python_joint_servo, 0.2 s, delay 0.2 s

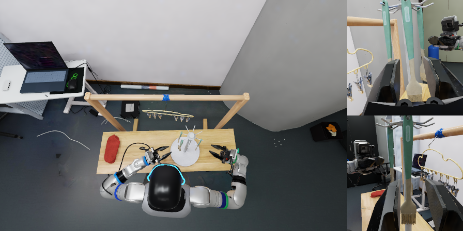R joints -1 -66 -7 11 83 -11 89, 218 -213 328, 33 91 24, 94 -33 -1, 29. L joints -6 60 -21 -47 -49 -8 -12, 199 10 327, 44 -87 24, -89 -45 0, 28. Camera 62 -15 1161, 37 1 -93, 5 -100 1
right.servo_j([-0.012, -1.147, -0.125, 0.199, 1.445, -0.192, 1.559])
right.gripper.move(0.029)
left.servo_j([-0.098, 1.052, -0.374, -0.826, -0.864, -0.139, -0.210])
left.gripper.move(0.028)

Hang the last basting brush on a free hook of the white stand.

finish()
